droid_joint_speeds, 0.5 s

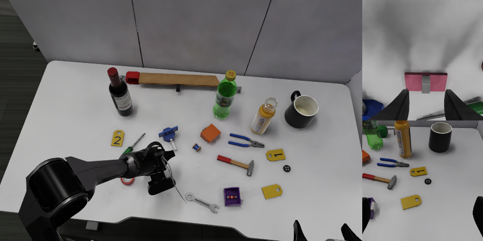R joints 4 0 -24 -3 59 -1, 115 -312 246, 88 3 -48, 4 -100 1, 99. L joints -45 108 -55 32 39 83, 289 125 51, 29 16 -94, -47 89 0, 35. Camera -4 -7 938, 46 5 -89, 12 -99 0

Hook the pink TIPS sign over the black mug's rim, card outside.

[0.00, 0.00, 0.00, 0.00, 0.00, 0.00, 0.00, 0.05, 0.13, 0.02, 0.12, -0.13, -0.10, 0.65]
